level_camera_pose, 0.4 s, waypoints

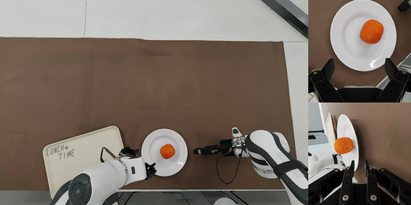R 221 816 -106, -84 52 -16, 52 85 3, 27. L -20 725 -121, 42 91 6, 76 -31 -57, 88. Camera 872, 2 99 16, 100 -2 0
R555704223416552484552585503027 L495681220542591506576469443088

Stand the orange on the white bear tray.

R553703228415550487550586507026 L507686221541591506575471440088
